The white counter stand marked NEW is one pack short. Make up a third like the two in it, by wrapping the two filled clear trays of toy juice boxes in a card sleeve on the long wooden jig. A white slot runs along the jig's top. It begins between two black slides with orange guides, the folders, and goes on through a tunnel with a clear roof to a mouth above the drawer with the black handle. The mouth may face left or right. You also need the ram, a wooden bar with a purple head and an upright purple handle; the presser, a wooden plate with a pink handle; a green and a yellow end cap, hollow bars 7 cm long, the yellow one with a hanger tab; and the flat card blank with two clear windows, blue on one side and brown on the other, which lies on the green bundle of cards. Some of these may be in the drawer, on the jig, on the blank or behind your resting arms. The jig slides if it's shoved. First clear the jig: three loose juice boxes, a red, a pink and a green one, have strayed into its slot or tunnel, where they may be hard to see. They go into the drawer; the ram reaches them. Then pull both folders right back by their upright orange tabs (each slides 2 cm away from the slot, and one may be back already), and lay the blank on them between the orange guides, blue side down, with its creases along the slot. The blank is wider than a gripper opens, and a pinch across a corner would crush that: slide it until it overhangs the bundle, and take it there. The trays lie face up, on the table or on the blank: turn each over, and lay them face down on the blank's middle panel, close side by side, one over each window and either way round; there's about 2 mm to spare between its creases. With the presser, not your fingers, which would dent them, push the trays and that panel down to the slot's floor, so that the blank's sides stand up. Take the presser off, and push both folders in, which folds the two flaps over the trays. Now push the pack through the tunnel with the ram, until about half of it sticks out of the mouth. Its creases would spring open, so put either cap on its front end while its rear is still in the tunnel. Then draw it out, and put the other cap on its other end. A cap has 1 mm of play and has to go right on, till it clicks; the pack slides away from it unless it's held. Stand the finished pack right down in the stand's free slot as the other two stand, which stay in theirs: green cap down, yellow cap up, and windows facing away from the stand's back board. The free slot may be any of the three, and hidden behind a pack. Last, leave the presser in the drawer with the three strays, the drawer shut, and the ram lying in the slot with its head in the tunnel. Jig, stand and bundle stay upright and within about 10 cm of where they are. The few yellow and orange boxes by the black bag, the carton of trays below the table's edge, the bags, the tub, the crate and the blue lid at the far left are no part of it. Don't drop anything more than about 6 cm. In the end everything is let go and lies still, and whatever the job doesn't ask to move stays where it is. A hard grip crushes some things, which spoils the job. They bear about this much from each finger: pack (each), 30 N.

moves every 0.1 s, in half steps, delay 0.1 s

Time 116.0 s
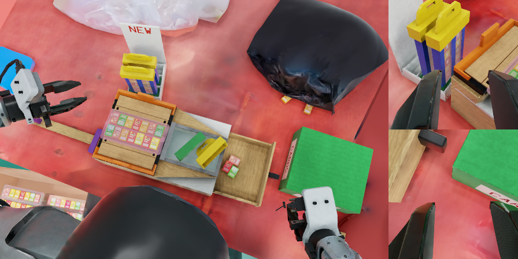C576 R560672249497583556600501504034e562610186 L447653307585534540542499409030e414614249

R589530418511538495500
R582536412509536496500
R576542404507536495500
R562538412505530496500e462524462
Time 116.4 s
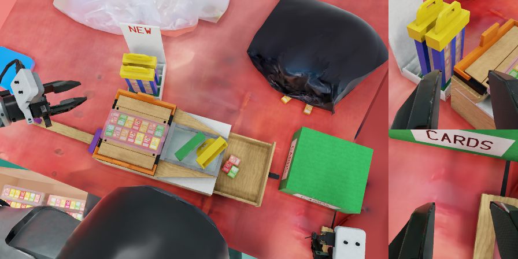C576 R572678235510580559598501482034e557608177 L447653307585534540542499409030e414614249

R549532422501522497500e468522472
R529520450497512497500
R515510469495504498500
R503504481
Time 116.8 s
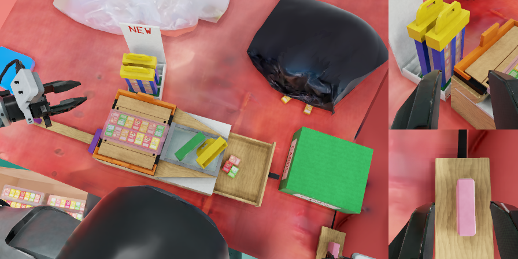C576 R580683226519578560595501469034e552612173 L447653307585534540542499409030e414614249

R502502484
R500502485
R500504485
R500502489
